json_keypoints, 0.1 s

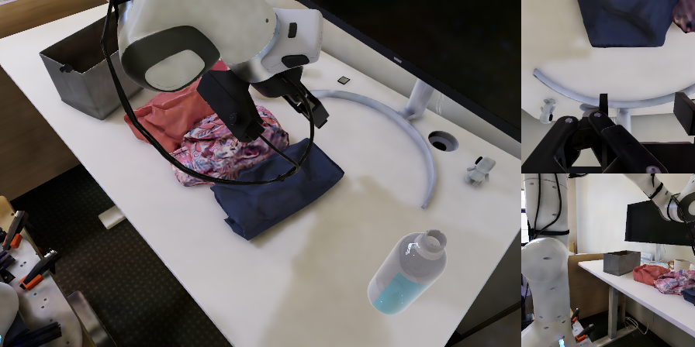R 627 -259 178, 56 -14 -82, 21 98 -3, 64. Camera 232 -529 582, 46 44 -78, 72 -70 3
{"arm": {"points": [560.5, -241.9, 276.6, 618.7, -299.9, 179.7, 636.0, -218.2, 177.2]}}

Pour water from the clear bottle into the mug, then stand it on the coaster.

{"arm": {"points": [537.2, -270.6, 279.6, 596.9, -331.5, 185.5, 616.9, -250.4, 182.8]}}
